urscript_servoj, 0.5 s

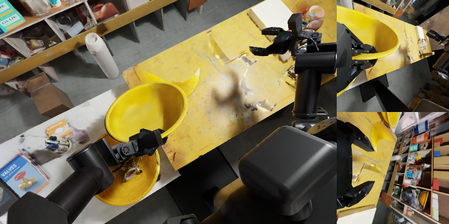R joints -5 -21 -33 -116 20 53 75, 481 -452 363, 76 30 -58, 37 -93 2, 103. L joints 31 137 -4 -127 54 -20 -18, 308 138 352, 0 -64 -76, -97 18 -15, 17. Camera 199 179 1153, 22 -14 -97, -51 -86 0
servoj([-0.0904, -0.3654, -0.5796, -2.0191, 0.3511, 0.9237, 1.3111]) # right
rq_move(0) # right
servoj([0.5413, 2.3913, -0.0661, -2.2222, 0.9381, -0.3523, -0.3076]) # left
rq_move(213) # left

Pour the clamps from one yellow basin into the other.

servoj([1.0636, 2.4538, 0.2775, -2.1046, 0.3811, -0.2590, 0.1223]) # left
rq_move(255) # left
